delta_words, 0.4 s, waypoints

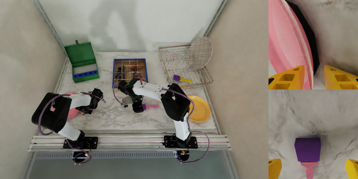R 47 798 354, 22 97 5, -13 -3 99, 81. L -355 834 335, -67 72 16, 71 69 -15, 24. Camera 854, 2 86 51, 100 -2 0

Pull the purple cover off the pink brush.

R right 18 down 28 near 2 tipnear 1 cw 1 tipright 5 open 1 L right 1 down 1 near 3 tipright 1 open 1
